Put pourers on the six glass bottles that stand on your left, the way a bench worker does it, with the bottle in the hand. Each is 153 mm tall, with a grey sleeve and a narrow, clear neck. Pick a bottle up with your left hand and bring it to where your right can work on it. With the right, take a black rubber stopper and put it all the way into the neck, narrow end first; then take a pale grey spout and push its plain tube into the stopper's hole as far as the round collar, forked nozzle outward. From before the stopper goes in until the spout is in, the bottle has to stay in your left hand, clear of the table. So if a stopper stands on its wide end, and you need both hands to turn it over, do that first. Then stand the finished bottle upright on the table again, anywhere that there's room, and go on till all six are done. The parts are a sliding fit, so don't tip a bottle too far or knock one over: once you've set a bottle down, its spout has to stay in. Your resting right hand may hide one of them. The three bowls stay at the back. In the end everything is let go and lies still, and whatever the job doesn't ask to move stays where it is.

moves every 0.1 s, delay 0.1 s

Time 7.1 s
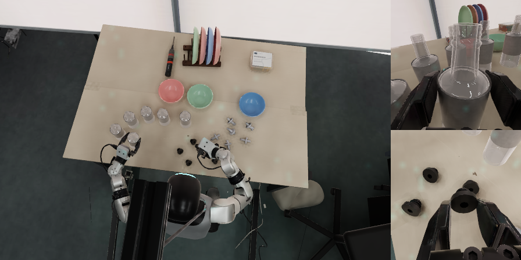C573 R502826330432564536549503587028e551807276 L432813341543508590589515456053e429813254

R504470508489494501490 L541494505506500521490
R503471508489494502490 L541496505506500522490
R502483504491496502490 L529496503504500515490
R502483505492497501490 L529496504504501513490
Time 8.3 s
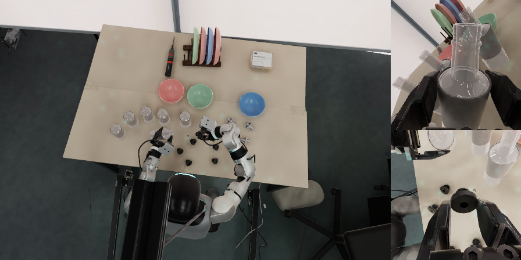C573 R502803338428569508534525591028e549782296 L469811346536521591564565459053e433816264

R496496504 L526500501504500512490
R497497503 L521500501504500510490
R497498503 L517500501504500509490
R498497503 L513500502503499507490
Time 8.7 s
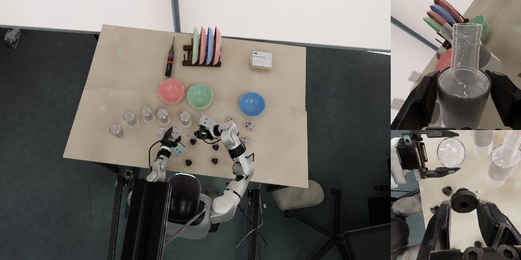C573 R500803338428569506533527591028e547781297 L478812346534524591553575461053e436818271

R498497503 L511499502503499506490
R500497503 L509498502503500504490
R499498503 L508498501503500504490
R499498503 L509497501503500504490
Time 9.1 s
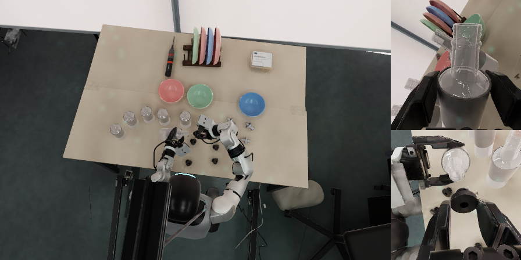C573 R499803338428569506532527591028e547782297 L482814346532525591548579461053e439818275

R499498503 L510496502504500504490
R500498503 L508496502504500504490
R501497503 L504496502503500502490
R501497503 L502494502503500501490
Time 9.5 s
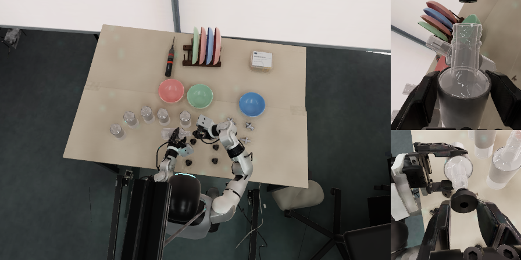C573 R499804338428569506532526591028e546782297 L484814346531526591545581462053e440818276

R501497503 L502494502
R501497502 L502494502503500500490
R501497502 L502493502503500500490
R500497502 L501494501
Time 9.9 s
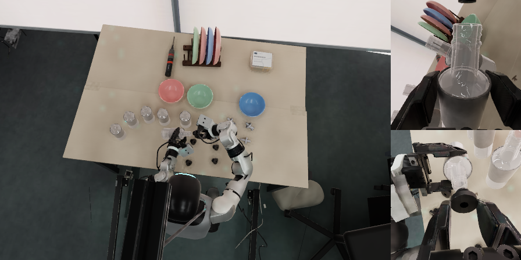C573 R499804339428569506533526591028e546782297 L484814346531526591544581462053e440818276

R500498501 L501496501
L501498500
hold
hold
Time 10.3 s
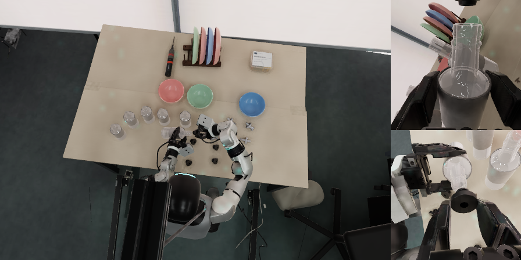C573 R499803339427568507533526591028e546782298 L484813347531524592544582463053e440818277

hold
R499501498500499502490
R498501496500499503490
R498501497
R499500498
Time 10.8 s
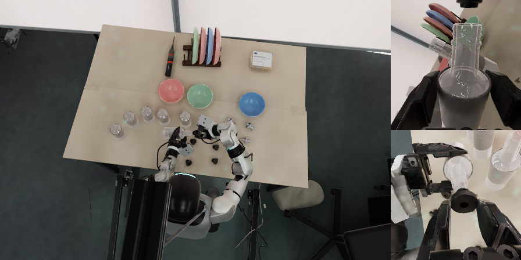C573 R499803339427568507533526591028e547783297 L485813347531524592544582464053e440818277

R498501499
R497502499
R496503499
R496504499
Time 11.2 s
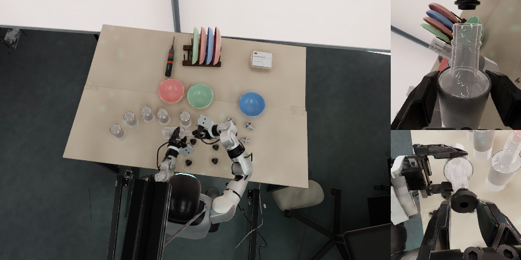C573 R498803339426567508532525591028e546783297 L485813347531524592544582464053e440818277

R496504499
R496504500
R495504500
R494506500
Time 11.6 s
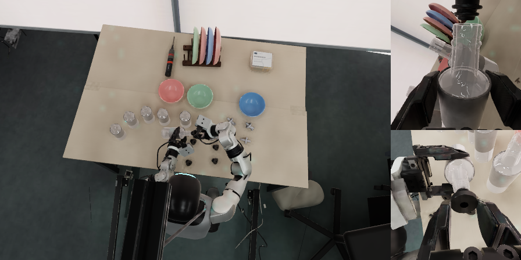C573 R497804339426567507532525591028e546784298 L485813347531524592544582464053e440818277

R494506500
R494506501
R494505501
R494505501
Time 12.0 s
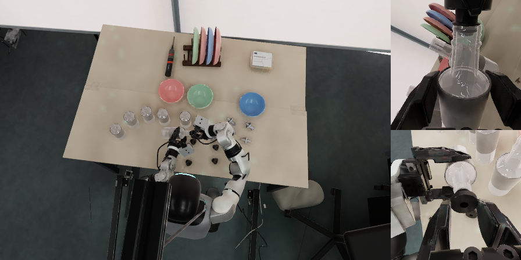C573 R495805339426567507532526591028e544784298 L484813347531524592544582464053e440818277

R494506501
R493506501
R493506500
R496504500
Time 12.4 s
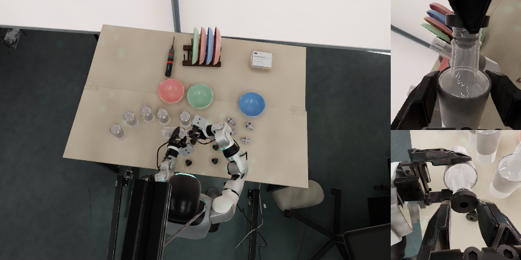C573 R493807340426567507532526591028e543785299 L484813347530524592544582464053e440818277

R497503499
R498503499
R498503499
R498503498
R498503498
R498502498
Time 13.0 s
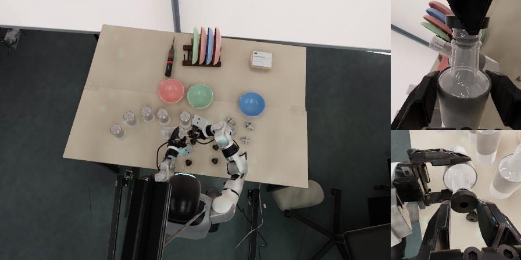C573 R492807340426567507532527591028e542785299 L484813347530525592544582464053e440818277

R498501499
R498501499
R499501499500500500516
R499501499500500500516
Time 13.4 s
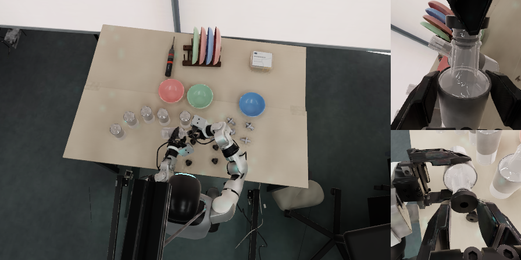C573 R492807340426567507532526591030e542786299 L484813347531524592544582463053e440818277

R499501499500500500510
R503499501 L492504502498496501490
R502499501 L494504502499497501490
L496502501
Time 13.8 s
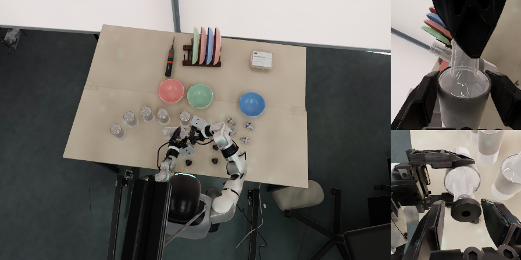C573 R491808339426567507532526591042e542786299 L485812346532524592544582463053e441818277

R506495500 L498501501
R510492499 L498501500
R519486497 L498501500
R524482497500499499500
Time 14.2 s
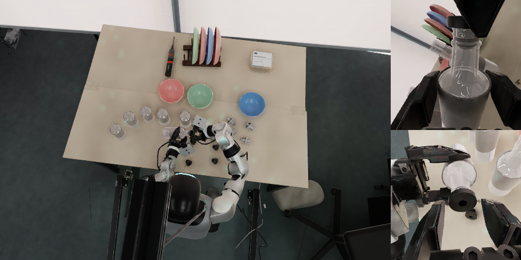C573 R495807339427567508533526591042e544785298 L485812347531523592544582464053e441818277

R529487497501499496500 L500500500499501498490
R529496497501498493500 L501500500498503495490
R531507498501498490500 L503498498496507490490
R530512499502497489500 L505495497495510486490
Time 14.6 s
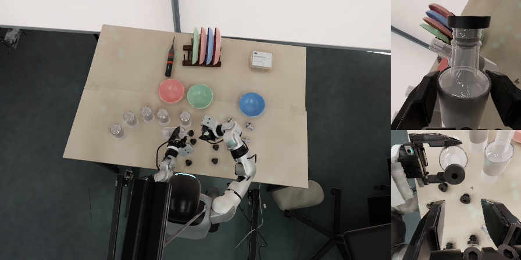C573 R505803338430571508534524591042e550781296 L484813347533525591546580462053e440818276

R532516501503498487500 L506491497494512483490
R533517501503499487500 L508491497493514482490
R534518502502499487500 L508490496493514481490
R534517502502499487500e510491492 L508490496494514481490
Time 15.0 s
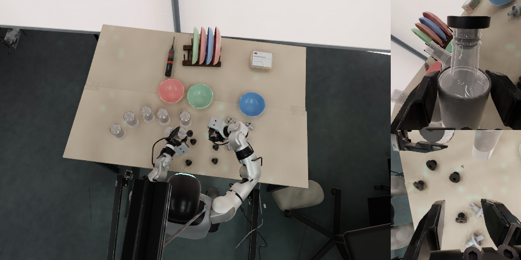C573 R516808338441580509535516592042e554779293 L486812346549524584554567449053e438818274

R535517502502499486500e510491492 L508490496493514481490
R533517500502499487500 L509489495493514480490
R531517500502498488500 L510488495492514480490
R534517502503499487500 L511488494492514480490
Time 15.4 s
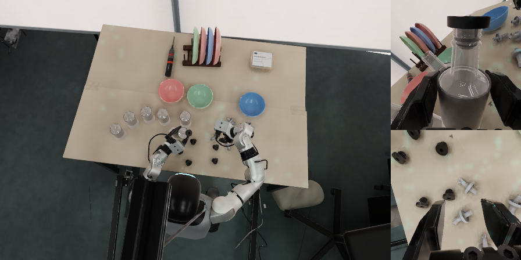C573 R528814338455589510535508593042e557777290 L488809345566518573558550436053e437818273

R536517502503500486500 L512487494492514480490
R536517502503500486500 L514485494493515480490
R537516502502499486500 L516486495493515480490
R537516502502499487500 L518487495493514480490
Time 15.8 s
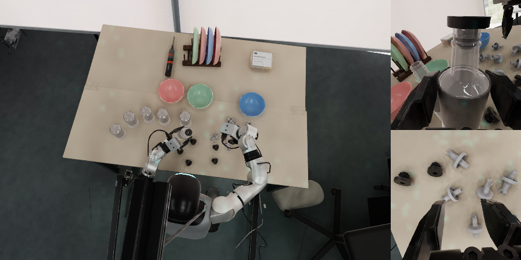C573 R539820339469594512534499594042e559777288 L492806344579509561556531423053e439818274

R536516502502500487500 L521490496493514481490
R533514501502500488500 L521492498494513483490
R526510501502500490500 L518494499495510486490
R523509500502500492500 L517495498496509488490
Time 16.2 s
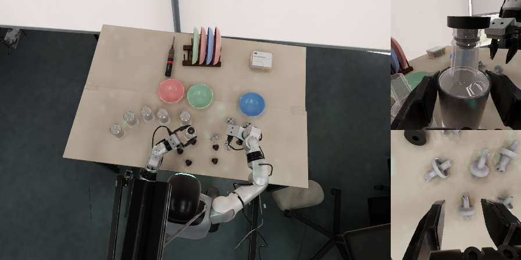C573 R550825339482597514531492595042e560778287 L498804344587497549549514414053e444819277

R520508500501501493500 L516495498497508489490
R518507500501501494500 L515494499497508490490
R515505500501501495500 L513495498498507492490
R513505500501500495500 L511494498498506493490
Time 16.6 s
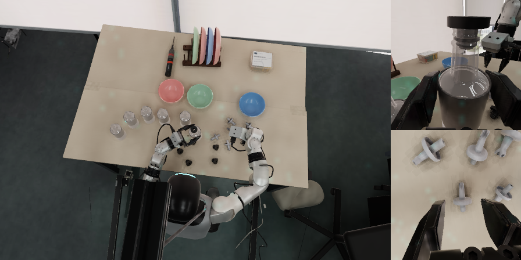C573 R555827339489598515530489595042e560779286 L503804345589490544544506411053e447819280

R511503500500501496500 L509494497499505494490
R512503500500501497500 L509493498499505494490
R512504500500501497500 L510493498499505493490
R511504500501501496500 L511493498499505493490
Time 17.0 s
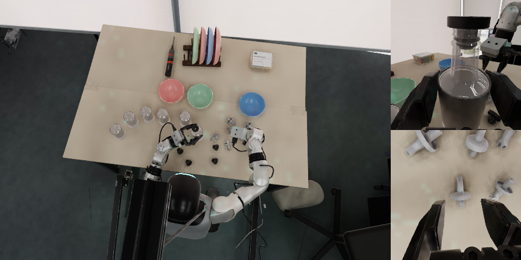C573 R558828339492598516529487595042e561779286 L505804345590488541542502409053e449819281

R509504499500501497500 L509494497500505494490
R506502499 L506494497500504496490
R505501499 L504493496500503496490
R504501499 L504492496501503496490
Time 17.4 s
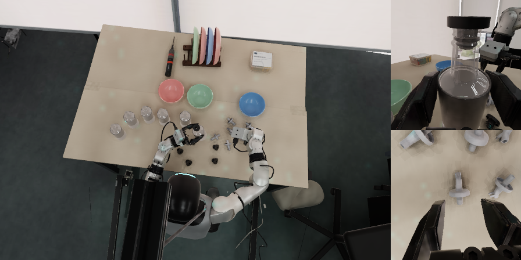C573 R559829340494599516529486595042e561779286 L506805346591485540540500408053e450819282

R504500499 L504493496501502497490
R504501499 L504493496501502497490
R504500499 L503494497500502498490
R503500500 L502495498
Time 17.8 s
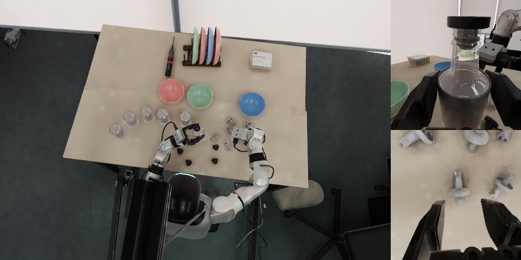C573 R559829339495599516529486595042e561779286 L507804345591484539539499408053e450819282

L501497499
hold
hold
hold
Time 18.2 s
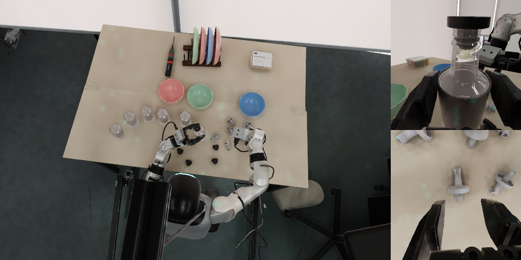C573 R560829339495599516530486594042e561779286 L507803345591483538538499408053e450819282

R499502500499499499500
R499504500498499498500
R500509501495498496500
R500511502493497495500
R502514502492497495500
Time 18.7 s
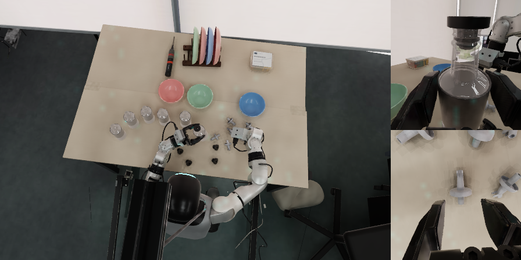C573 R559832340498599512527489596042e559780287 L507803345591483538538499408053e450819282

R504514501493498495500
R505509499496499496500
R504507499498500497500
R502506500
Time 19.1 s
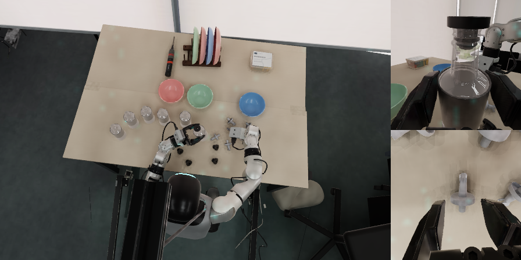C573 R560836340502600505524495597042e555782292 L507803345591483538538499408053e450819282

R502508500
R502508500
R501509500
R501507500
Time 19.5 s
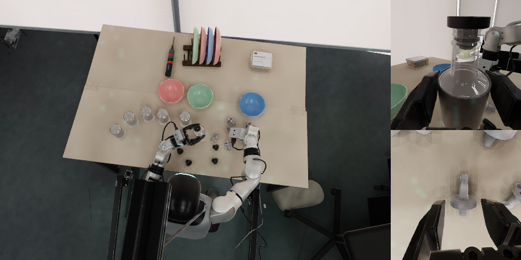C573 R560838340502600505524495597042e554783292 L507803345591483538538499408053e450819282

R501505500
R501504500
R501503499499499499479
R501502499499499499479
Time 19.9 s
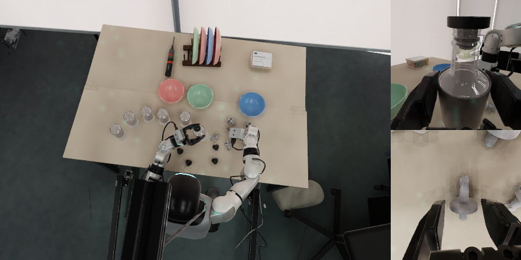C573 R560840340503600505524495597037e553783293 L507803345591483538538499408053e450819282

R500502499499500500489
R500502499499500500490
R500502499500500499490
hold
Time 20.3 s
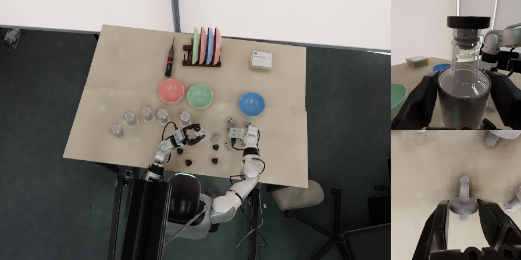C573 R560840340503600504524495597032e553784293 L507803345591483538538499408053e450819282

hold
hold
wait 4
R500496499
R500491499
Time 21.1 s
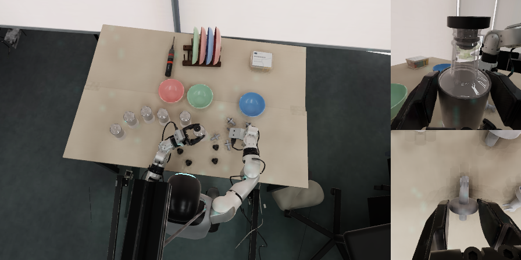C573 R560840340503600505523495597032e553783292 L507803345591483538538499408053e451819282

R496481499501500504490
R493471500504501506490
R483463502508502512490
R474460502511502517490 L499500500
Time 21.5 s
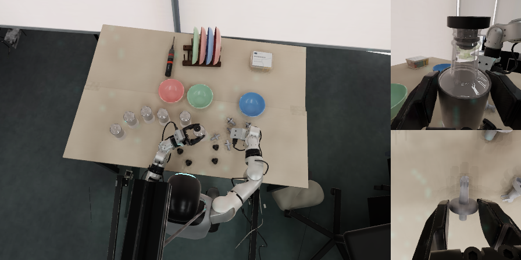C573 R560835339501600505525494597032e556781290 L507803345591483538538499408053e451819282

R469460502512502520490
R467460501513502521490 L499499500
R476472502509501515490
R476470502510501515490
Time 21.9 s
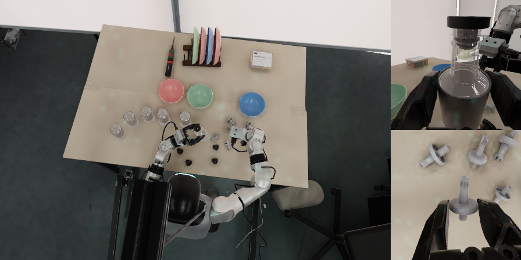C573 R553823338482597517530489595032e562777284 L508803345591483537538499407053e451819282

R474466503511501516490
R479471502509501513490
R478469503510501514490
R476465502511502516490
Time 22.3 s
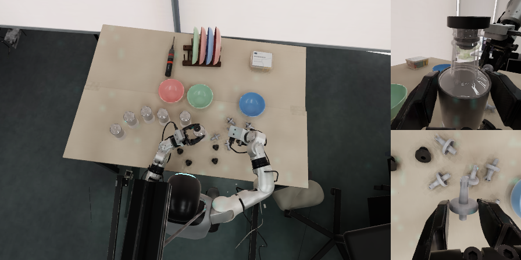C573 R546815338468591526534485593032e565776280 L507802345591482537538499407053e450819282

R480469502510501514490
R477467503510501514490 L499500500
R476464504511502516490
R480468503509502513490
